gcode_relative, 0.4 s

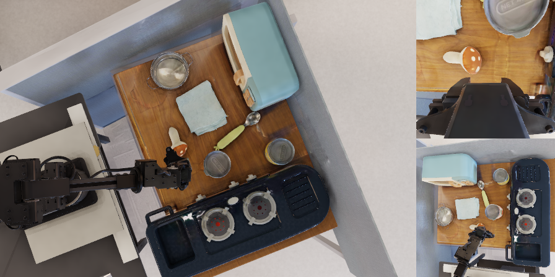R 265 -51 102, 2 14 -99, -3 -99 -14, 41. Camera 329 -81 1008, 3 7 -100, 94 -35 1

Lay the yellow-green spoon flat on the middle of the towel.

G91 G1 X100.5 Y31.2 Z2.5 A-5.6 B0.0 C13.6 S40.0
